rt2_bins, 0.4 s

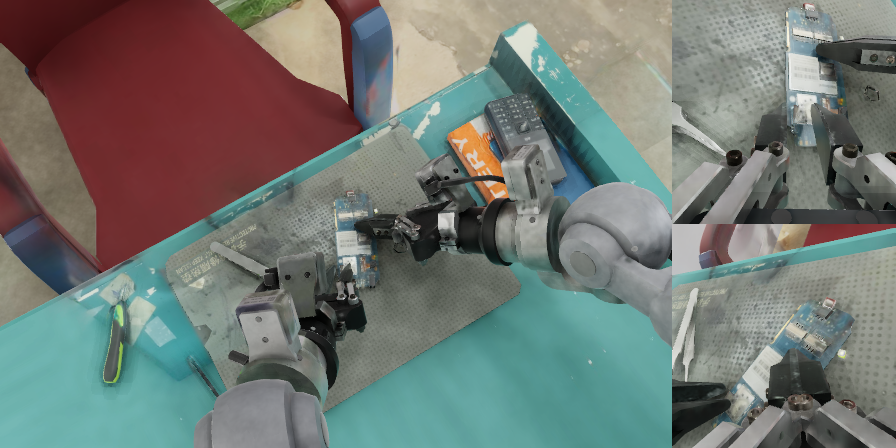R 838 -88 9, 61 54 -58, 36 -84 -40, 0. L 799 -39 16, 49 -53 -70, -46 -83 31, 17. Camera 607 83 772, 30 -18 -94, -51 -86 0

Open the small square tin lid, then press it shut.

0 128 129 128 128 129 129 255 127 125 128 128 128 128 204
